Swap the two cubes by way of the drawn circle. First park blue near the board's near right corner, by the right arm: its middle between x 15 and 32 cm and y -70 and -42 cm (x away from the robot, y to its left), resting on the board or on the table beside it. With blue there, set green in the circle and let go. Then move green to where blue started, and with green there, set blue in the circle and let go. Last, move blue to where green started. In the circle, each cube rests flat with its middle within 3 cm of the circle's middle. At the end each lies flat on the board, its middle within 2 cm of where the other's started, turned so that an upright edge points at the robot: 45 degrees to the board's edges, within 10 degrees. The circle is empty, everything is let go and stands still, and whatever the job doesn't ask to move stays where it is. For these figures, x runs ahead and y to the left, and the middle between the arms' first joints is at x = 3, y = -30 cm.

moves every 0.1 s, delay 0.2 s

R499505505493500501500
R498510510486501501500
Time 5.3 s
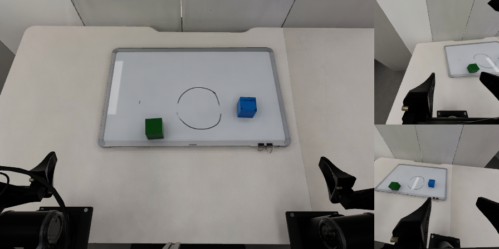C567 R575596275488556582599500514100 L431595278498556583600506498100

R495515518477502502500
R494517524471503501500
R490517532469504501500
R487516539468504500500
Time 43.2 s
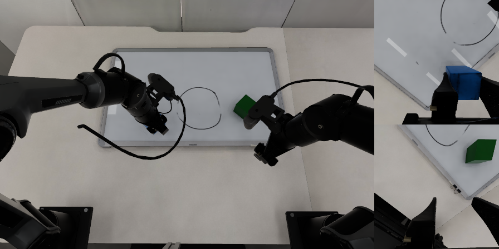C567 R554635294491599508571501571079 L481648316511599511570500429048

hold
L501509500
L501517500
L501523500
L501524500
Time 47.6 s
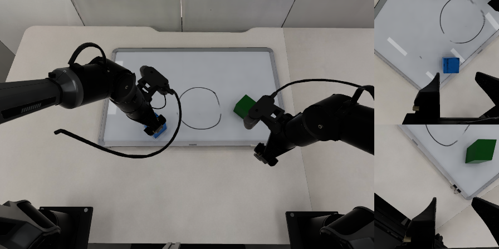C567 R554635294491599508571501571079 L479637314511599511571500429079

hold
hold
hold
hold
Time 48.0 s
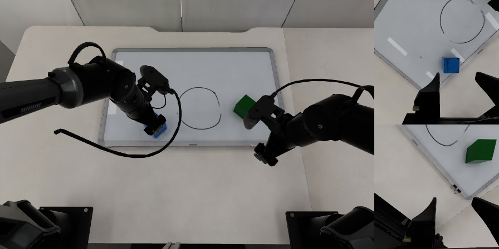C567 R554635294491599508571501571079 L479637314511599511571500429079

hold
hold
hold
hold
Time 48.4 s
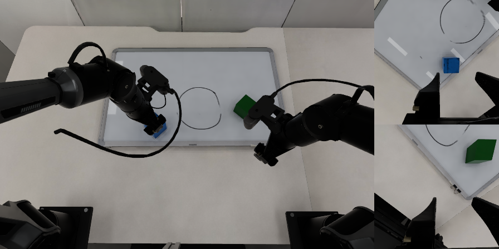C567 R554635294491599508571501571079 L479637314511599511571500429079

hold
hold
hold
hold
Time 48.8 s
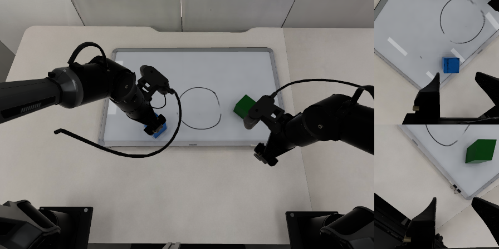C567 R554635294491599508571501571079 L479637314511599511571500429079

done
